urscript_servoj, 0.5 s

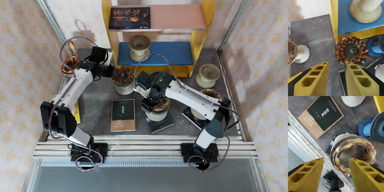R joints 55 94 91 -77 2 0, 193 -36 197, 13 14 -98, 82 -58 2, 56. L joints -13 89 80 -45 -2 -3, 394 198 213, 58 -11 -81, -21 -98 -1, 30. Camera -177 -13 949, 48 1 -87, 0 -100 -1
servoj([0.9560, 1.6355, 1.5962, -1.3384, 0.0328, -0.0029]) # right
rq_move(102) # right
servoj([-0.2221, 1.5475, 1.4043, -0.7919, -0.0410, -0.0482]) # left
rq_move(171) # left

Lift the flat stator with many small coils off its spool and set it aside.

servoj([0.9128, 1.5546, 1.7115, -1.4824, 0.0174, -0.0022]) # right
rq_move(101) # right
servoj([-0.3240, 1.8726, 1.7845, -1.0780, 0.0045, 0.0001]) # left
rq_move(173) # left
